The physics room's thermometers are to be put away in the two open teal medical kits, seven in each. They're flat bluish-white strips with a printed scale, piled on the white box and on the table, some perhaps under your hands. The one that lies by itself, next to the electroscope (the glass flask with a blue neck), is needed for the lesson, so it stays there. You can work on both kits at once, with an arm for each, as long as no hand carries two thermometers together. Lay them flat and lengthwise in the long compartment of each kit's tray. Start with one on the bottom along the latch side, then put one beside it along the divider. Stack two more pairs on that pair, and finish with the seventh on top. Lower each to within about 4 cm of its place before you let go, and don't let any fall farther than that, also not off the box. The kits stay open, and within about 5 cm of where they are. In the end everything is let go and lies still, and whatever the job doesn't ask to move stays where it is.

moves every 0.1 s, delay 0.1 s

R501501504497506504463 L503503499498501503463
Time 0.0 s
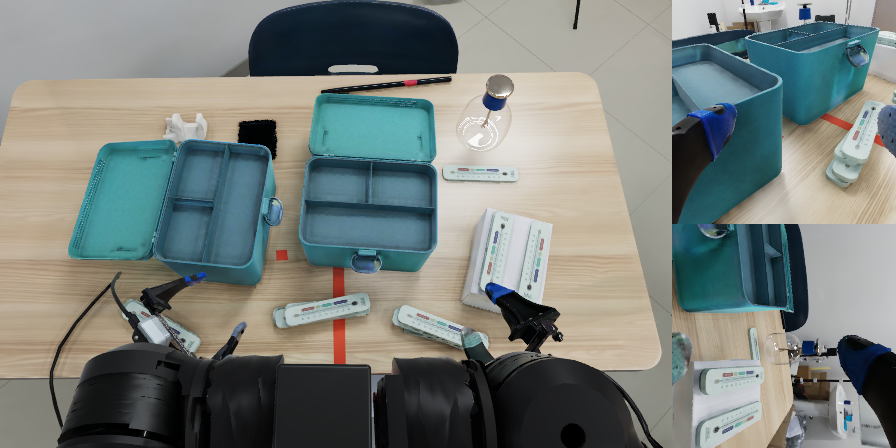C568 R549666288454528584513408537091e583607214 L463683295575494566567503425092e439644231

R503503506493513509463 L507507498496502505463
R503503508492515511477 L511508496495503507477
R502503507491515511495e479510484 L513510495494504509494e492491493
R502503508491515511500e477511482 L515508494494504510500e490489493
R505500510493517511500 L515508493493506511500
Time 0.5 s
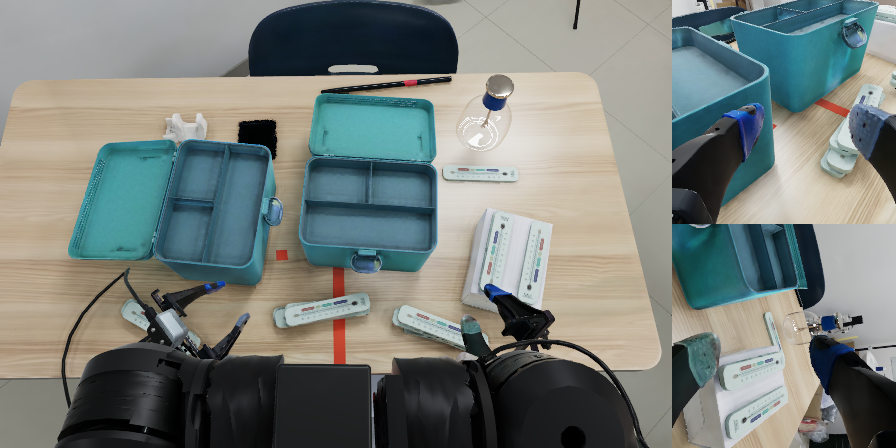C568 R550667291467534588533417544055e579609211 L468687296577508564563505423056e438642229

R505500511493516510500 L515506494494505510500
R503501509492515510500 L515505494494504510500
R502501509492515510500 L515503495494504510500e491490495
R502502509492515511500 L516502496494504510500e488489498
R502502509492515511500e485515496 L516502495493506510500
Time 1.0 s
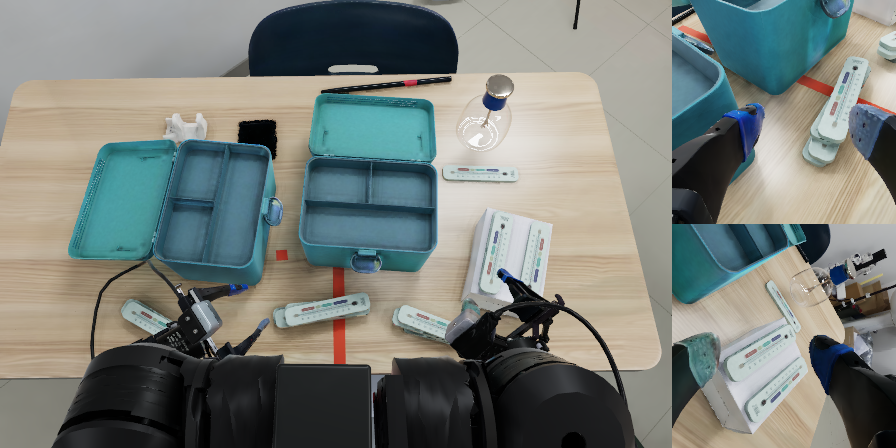C568 R554667297486542590557430542055e574614208 L475689294578529556556507418056e435638226

R503501509492515510500e484517496 L515500496494505510500
R504500510493516510500 L515498497495505510500
R504500510493515511500 L515497498495504510500e489493505
R504500510492515511500 L514496500495504510500e486493510
R504500510492515510500 L514498496494507511500
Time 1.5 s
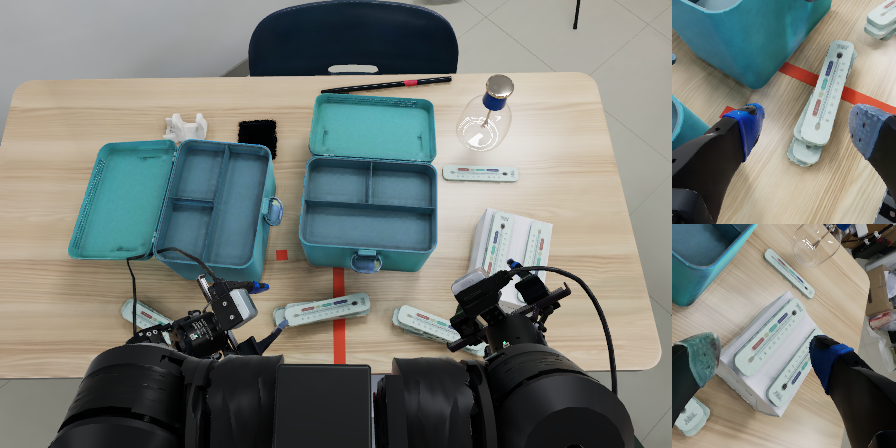C568 R557668301502555583578447533055e569622208 L483690294574549546549507413056e432636226

R504499511493514510500 L513496501495506511500
R504499511492514510500 L515495501495505509500
R505499511492514510500 L516494503496504509500e493503519
R506499511493514510500 L516495503496504509500e492503523
R507500511492514510500 L513497503496507510500
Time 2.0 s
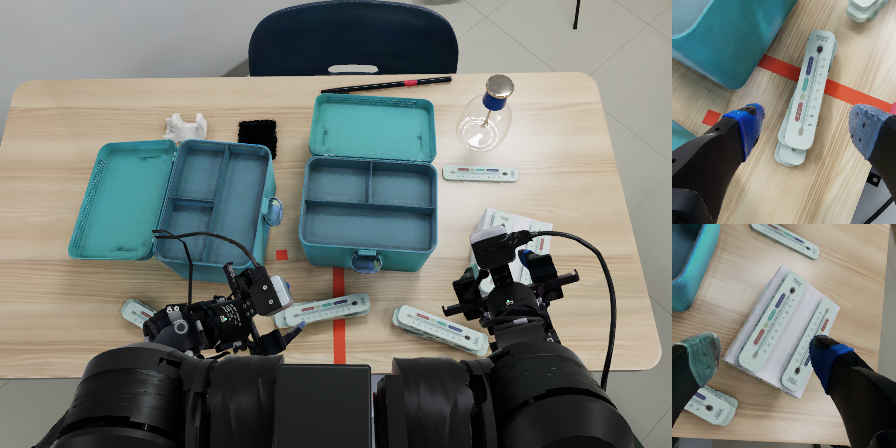C568 R561669306513569571592465517055e566634216 L490689293567567533540505408056e430637231

R508501511492514510500 L512498506497506510500
R509503511492514510500 L515498507497505509500
R508505510491515510500 L516498506497505509500e505511530
R508507510491514510500 L516500506497505509500e504509534
R506509511491513511500 L513502507497506510500
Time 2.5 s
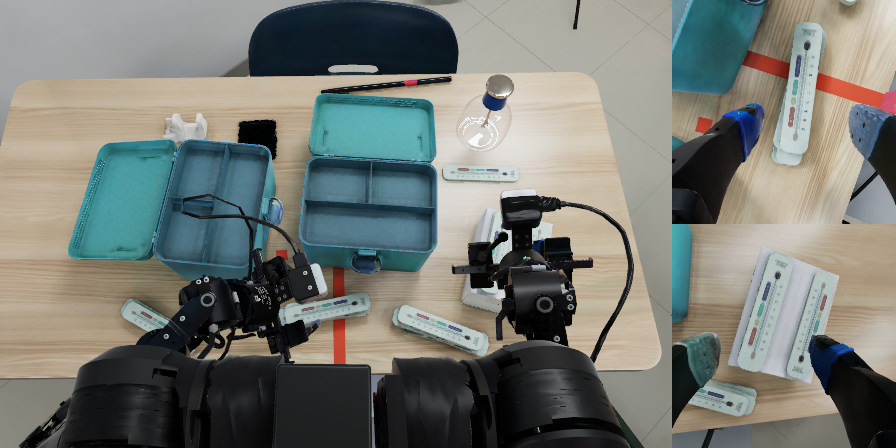C568 R566670311518582555598480497055e565645231 L495689294555581520530503405056e432642242

R506512510491514511500e510504531 L511504509497505510500
R505512511491514511500e515499529 L513505507496505509500
R505514509489512510500 L510509504496504506500e510505524
R502515509490511511500 L508511503498503504500e504500520
R503511505493506505500 L502509503499501503500
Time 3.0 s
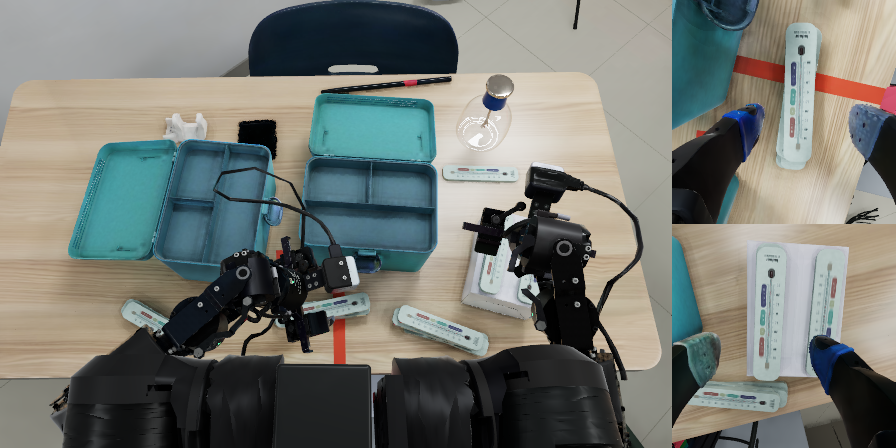C568 R569674316513592538596498473055e571645245 L500692295544589510521500402056e437646254

R500511501497502502500 L500507503
R496512499e505496498 L500507501
R496512498e506496498 L500507500
R498513496 L500507499e496497507
R497513496 L501507499e496496508
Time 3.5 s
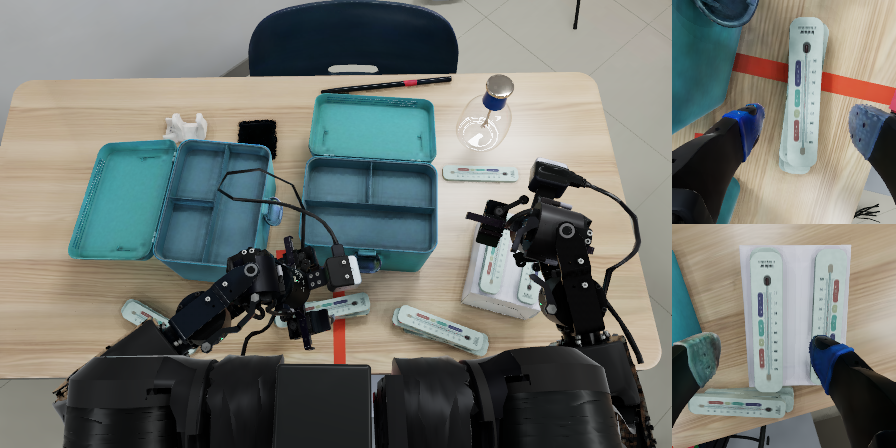C568 R571678318512593535595500469055e575643248 L501695296543590509521500402056e438646257

R496513496 L497507500
R495512496 L497506502
R495510496 L498505500
R495507497e503498500 L498503500
R495505497e503498500 L499502500
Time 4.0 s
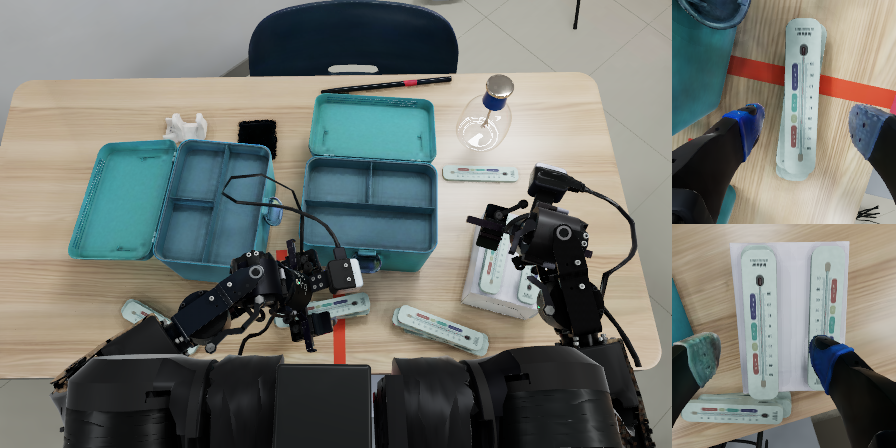C568 R571681318512593535595499469055e575643247 L501697296543590509521499402056e437646258

R496504497 L499502500
R497504498 L499502500
R497504498 L499502500
R498503498
R499502499
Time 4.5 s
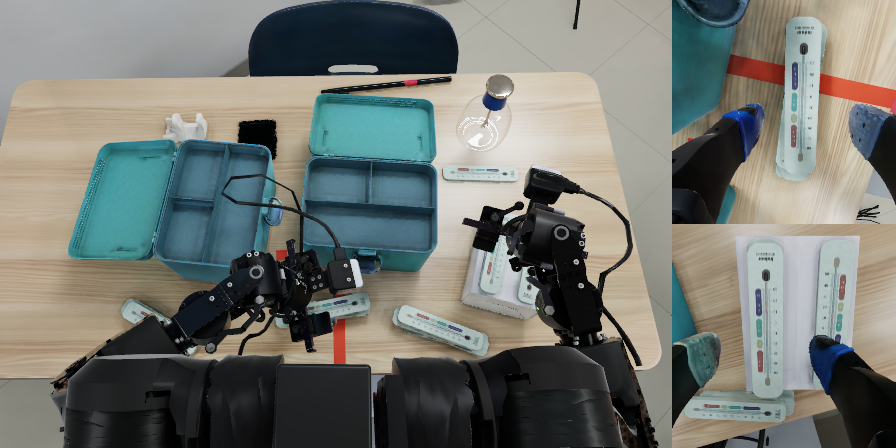C568 R570682318511593534595500470055e575643247 L501698296542590509521499402056e437646258

R499501499
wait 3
R498510499 L499510500
R497520499 L499520499
R497527497 L498525497
R497527498499499500500 L501525496
R499521498 L501520496
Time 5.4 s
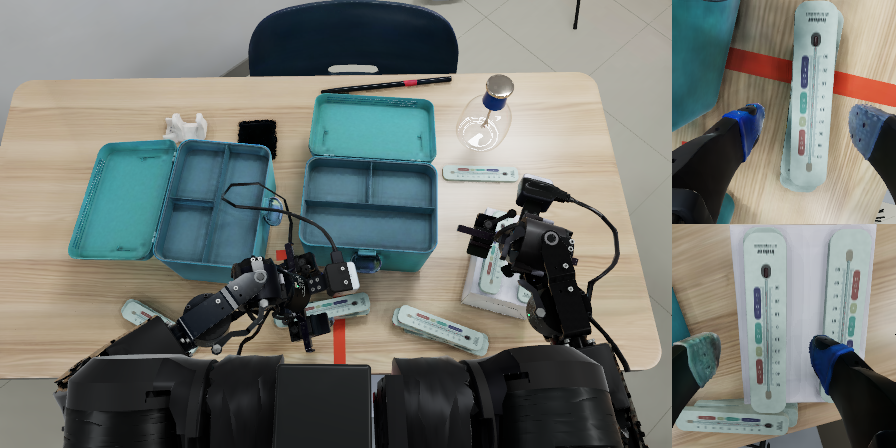C568 R569689317511593534595500469055e573644246 L500705297542590510522501402056e438646258

R499515498 L501514496
R500507500 L502507497e499499505
R500503500 L501502497e498498505
R501500501500500500463 L500499500500500500463
R500500501500500500463 L498499502501500501463
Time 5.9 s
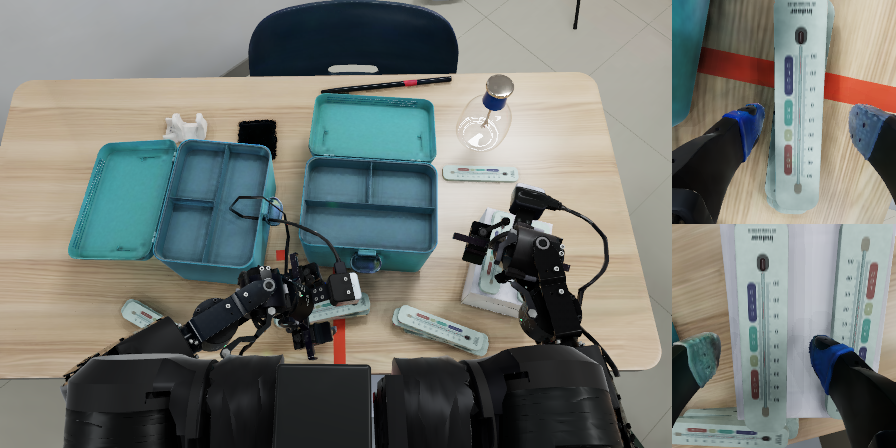C568 R569695317511594533595500470048e572645246 L500710295542590508520499402049e439647259

R500499501500500500478 L500500501500500500477
R500499501500500500489 L500500501500500500489
R500500501500500500489 L500499500500500500489
R500500500500500500489 L500499500500500500489
R498490500500495500490 L499488497500498500490
R496481501500491500490 L497476495500497500490
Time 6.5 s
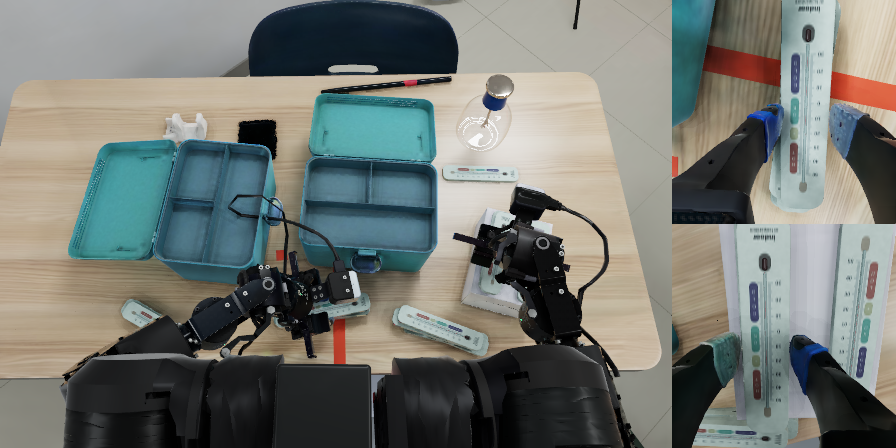C568 R569695316510594533596500471030e572645246 L500710296541591509521500402030e438646259

R494478503501487499490 L498466495500495499490
R493481503501484499490 L496464494500492500490
R494487502501487500490 L498473495500494500490
R493488503501488499490 L497473495499494500490
R490487502500486499490e515488506 L495468498499492500490
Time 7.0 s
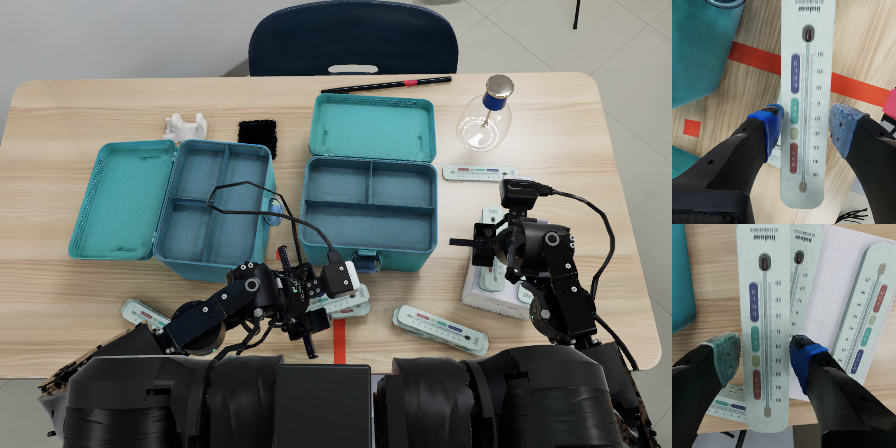C568 R565687317503594534600499493030e576642246 L499695294539591514531501405030e434644256

R491488503501488500490e515488506 L497472499501494499490
R491490503501487499490 L495473501501493500490
R487490503501485499490 L493468501499490500490
R489490504501488499490 L496472503500492499490
R488491503501487500490e510490509 L494473507501492500490
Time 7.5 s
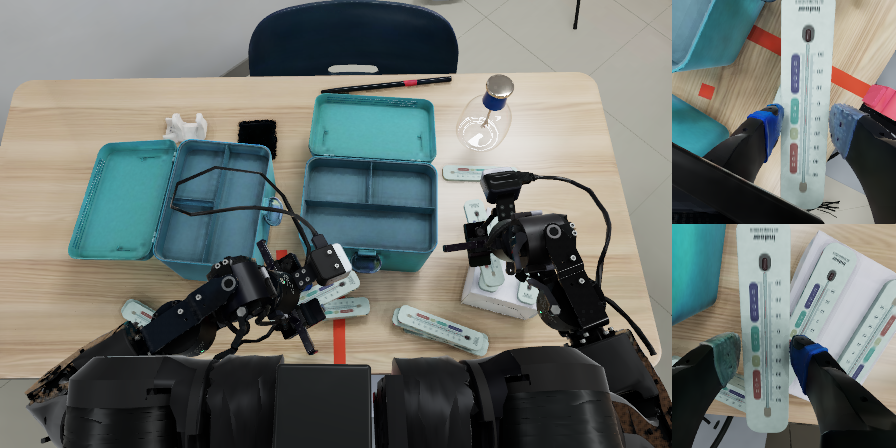C568 R560683317496594534599498516030e581638249 L496681294536591518546500411030e432642256

R485492503500485500490e511488511 L490469510501490501490e493490517
R489493503501488499490 L494473511502492499490e490487519
R487493503501487499490 L489476517503492501490
R484493502501483499490 L485475518501489502490
R488494503501488500490 L491479516503492500490
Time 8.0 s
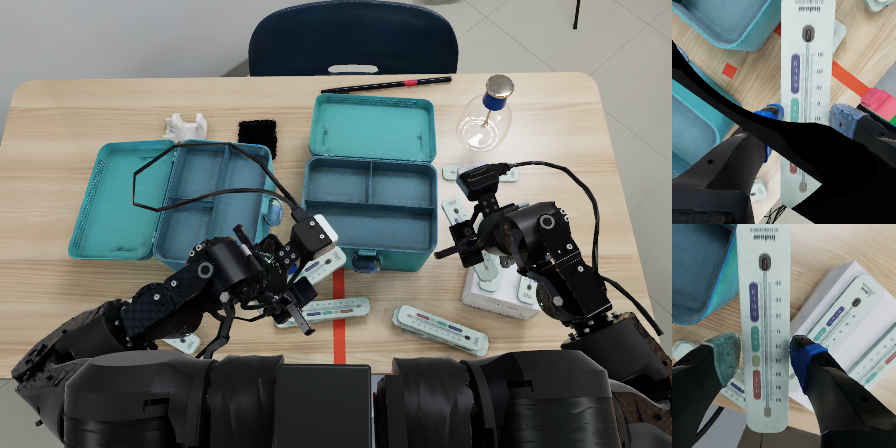C568 R553680318489594532592498539030e583635253 L491669298531592523561499420030e429639262

R487495502500488500490e506492511 L490484519503492500490e491484515
R483495502500484499490e506491515 L485485523500488500490e489480517
R481495503501481499490 L480487532502486502490
R479496503500480500490 L480492533502485502490
R480497503500481499490 L482500529501485501490
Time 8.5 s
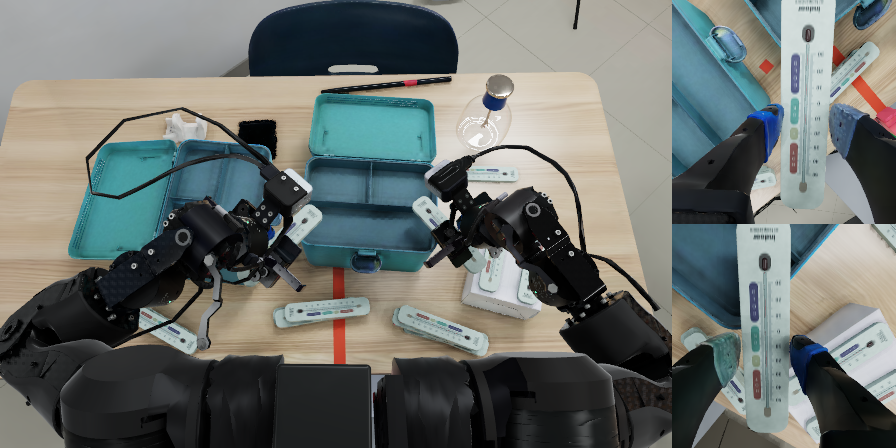C568 R545678319482594528577496563030e584633259 L484661309526592531575501434030e426633269

R479497503500481500490 L483504528500485500490e494487507
R479498503500481500490e498496518 L484509526500485500490e494487508
R479499504500482500490e498494519 L482511526501485502490
R479500503501481499490 L485514523500485502490
R479501502500481500490 L488516521500486501490
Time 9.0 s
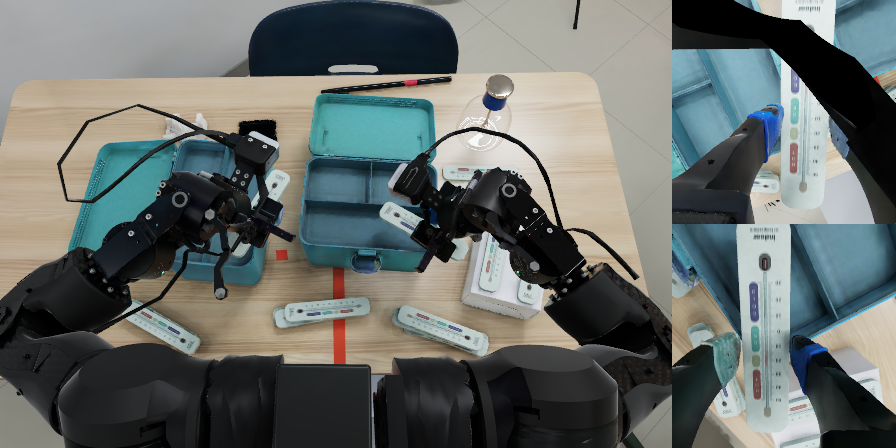C568 R535677319475595520552496586030e582633267 L475665322515592536590502457030e425630272

R479502502500481500490 L492518518500486500490e505502505
R480502503500481499490e494493521 L492520516500486500490e505503505
R481503503500482499507e496490521 L493520513500488501507
R485503503500485499500 L495518511500489501500
R488503501500488500500 L498515507500492500500
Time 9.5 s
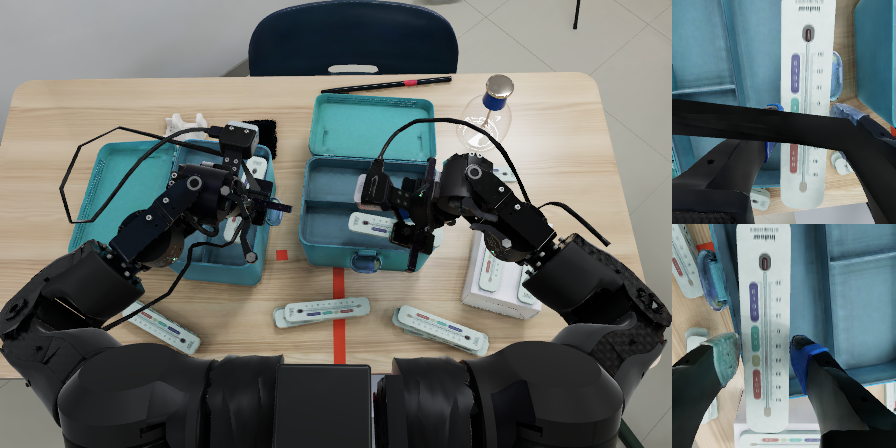C568 R525679320471595511521496598030e578632276 L469674331505592539598503481031e428631273

R488503502500493501500 L499513504500495500500
R490503502500497500500e499492511 L499511503
R491503502501498500500e501489512 L499510502
R494502502501498499500 L500509501499499500500
R495503501500498500500 L500508501e506509496
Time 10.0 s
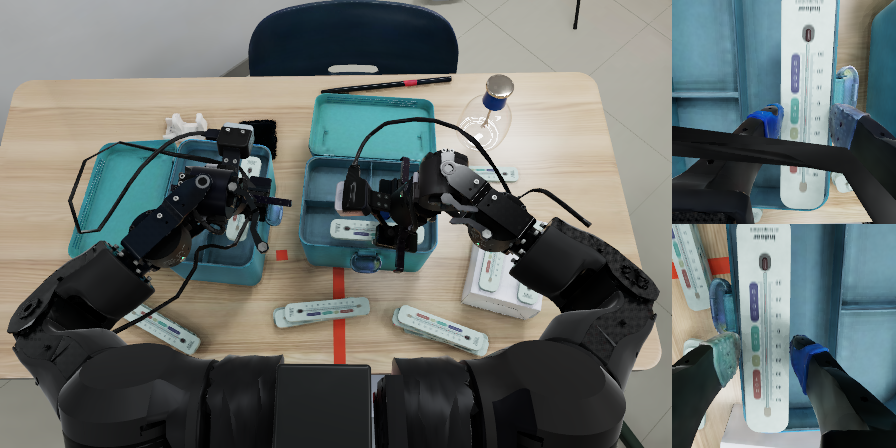C568 R518681320469595507509496599030e576630281 L467679333501592539599504488031e430634273

R494502503 L501507502e507510496
R492502502500498500500 L501508501500498499500
R495501502e500492508 L501507499
R499500502e502491506 L501503500
R501499501
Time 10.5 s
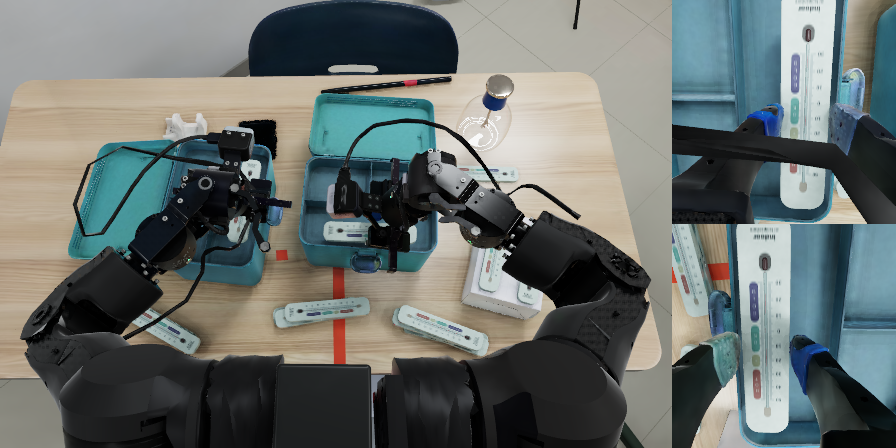C568 R515682320469595506506496600030e574630283 L467682333501592539599504489031e432636272

hold
hold
hold
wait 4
L500504499
L500506498499500500500
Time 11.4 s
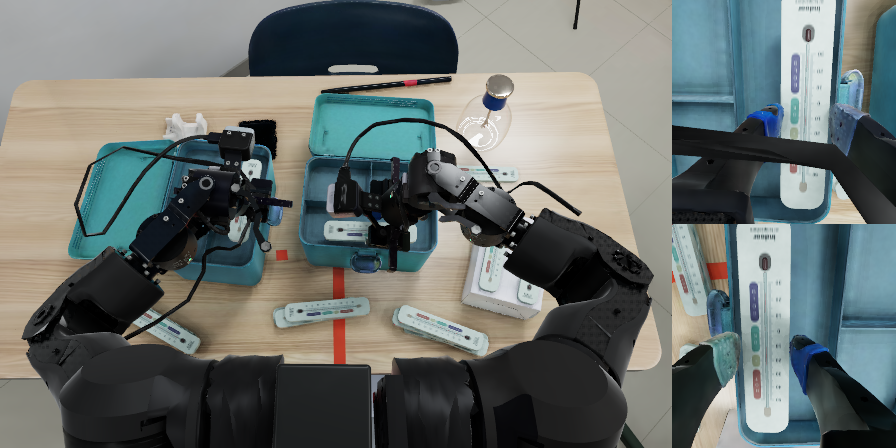C568 R516682321469595506506496600030e574629284 L467682334501592539599503489031e432636272

L499507497
L500504499
L501502499
hold
hold
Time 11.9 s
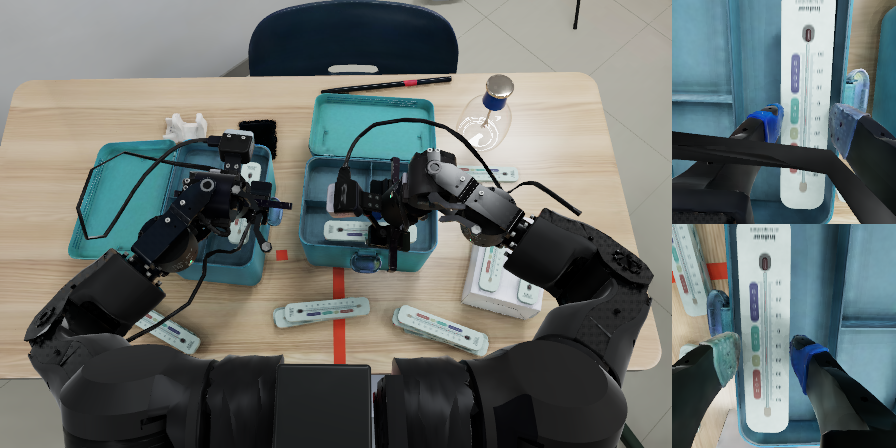C568 R516682321469595506506496600030e574629284 L467684333501592539599503490031e432637272

hold
L502499499
L503498499
L503498500
hold
R500500500500500500514 L500500500500501500514
R500500500500500500510 L500500500500501500510
R500500500500500500505 L499500499500500501505
hold
